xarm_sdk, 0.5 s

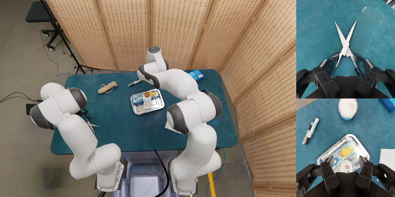R 581 -28 206, 0 0 -100, -35 -94 0, 60. L 321 503 19, -26 -43 -87, -86 51 0, 82. Camera -87 -29 1203, 46 3 -88, 4 -100 -1
right.set_servo_cartesian([580.6, -27.5, 205.6, -180.0, 0.2, -20.3])
right.set_gripper_position(604)
left.set_servo_cartesian([320.8, 503.5, 18.7, 179.9, -29.9, -120.7])
left.set_gripper_position(818)

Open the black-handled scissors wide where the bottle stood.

right.set_servo_cartesian([580.6, -27.5, 205.5, -180.0, 0.2, -20.3])
left.set_servo_cartesian([327.8, 515.5, 88.9, 179.9, -29.9, -120.7])
